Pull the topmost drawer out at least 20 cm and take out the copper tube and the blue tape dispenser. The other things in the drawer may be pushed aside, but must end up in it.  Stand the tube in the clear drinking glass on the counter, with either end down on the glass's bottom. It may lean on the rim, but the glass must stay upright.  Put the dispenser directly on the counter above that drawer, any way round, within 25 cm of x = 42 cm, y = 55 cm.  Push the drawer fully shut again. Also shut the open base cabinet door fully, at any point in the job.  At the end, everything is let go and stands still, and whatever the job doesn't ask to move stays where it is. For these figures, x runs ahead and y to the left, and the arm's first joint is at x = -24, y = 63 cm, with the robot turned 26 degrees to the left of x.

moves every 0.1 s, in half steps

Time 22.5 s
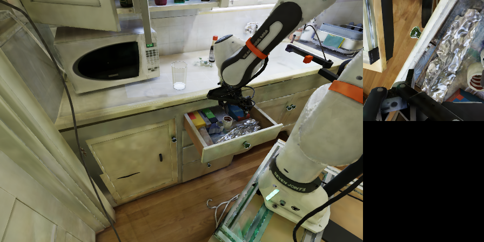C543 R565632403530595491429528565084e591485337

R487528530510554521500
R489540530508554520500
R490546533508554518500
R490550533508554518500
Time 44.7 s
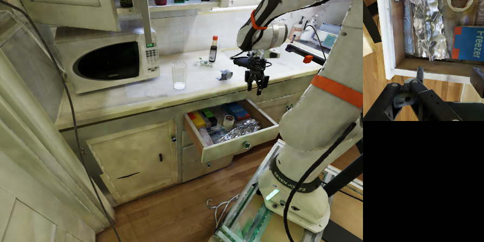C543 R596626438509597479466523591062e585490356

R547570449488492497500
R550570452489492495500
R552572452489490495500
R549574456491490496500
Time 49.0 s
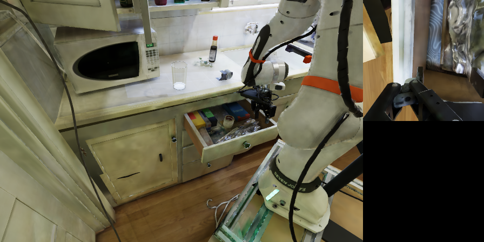C543 R609657420513595471461532586062e582500372

R502520492502500500460
R505540489504500501460
R508562483504500501460
R510572484506498501463
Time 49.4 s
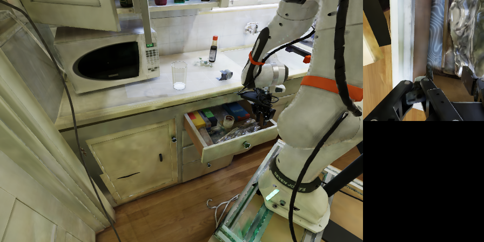C543 R610661418512595471462531587036e582501374

R509564488504498499473
R508558492504496499481
R507548495506496499490
R505542497506496501500
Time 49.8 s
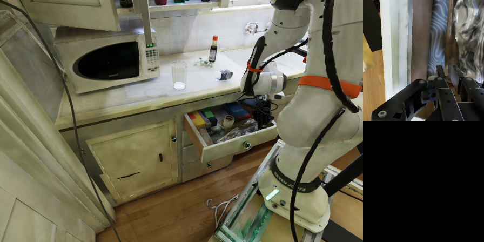C543 R611668416512595472462531587013e581505379

R507538497506498501500
R507532497
R504524501
R503522503
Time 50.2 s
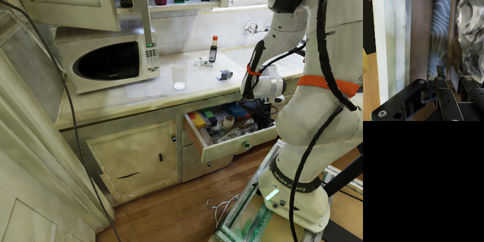C543 R611672415511595472462530587013e582507382

R502522502
R501524504
R503526503
R503522505
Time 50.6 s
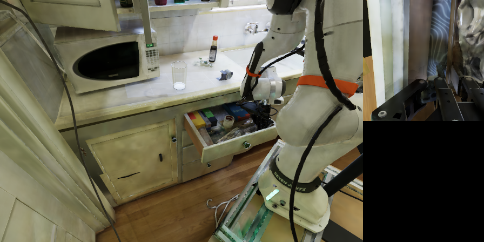C543 R611673415511595472462530587013e582508383

R505518505
R505514505
R505512505
R505512505
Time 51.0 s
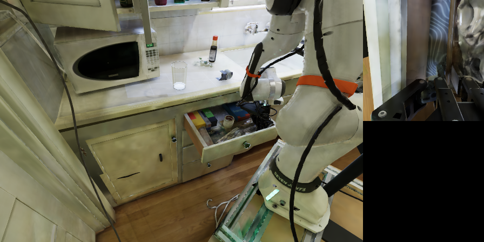C543 R611674415511596473461530587013e582509383

R505512505
R503510503
R503508503
R502508500
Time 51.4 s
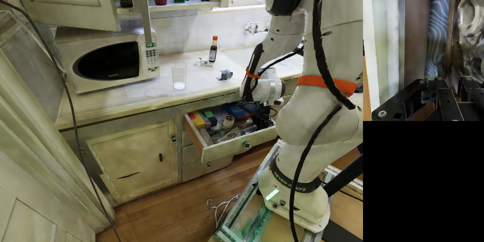C543 R611675416511596474461529587013e582509384

R502508500
R502506500
R502506500
R502506500500498498487
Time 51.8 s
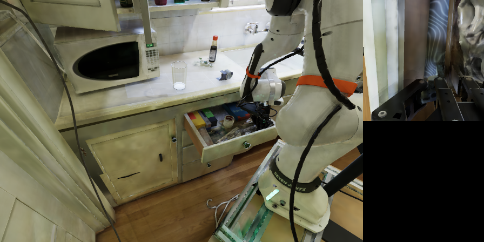C543 R611675416511596474461528587011e582509384

R502506500500500498487
R502506498500500498490
R500506498500500500494
R500506498500500500494
R500506498500500500494
R500504498
R500504498
R500504498
R500504498
R500504498
R500504498
R500484500498500498494
R497462503
R494422509492500488494
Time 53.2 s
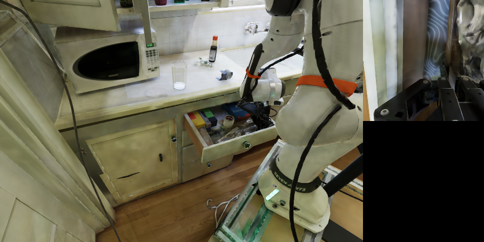C543 R612674416512596474460529587006e581509383

R489384514488502479494
R474348523489500477494
R461330528493500478494
R452322528502496484494
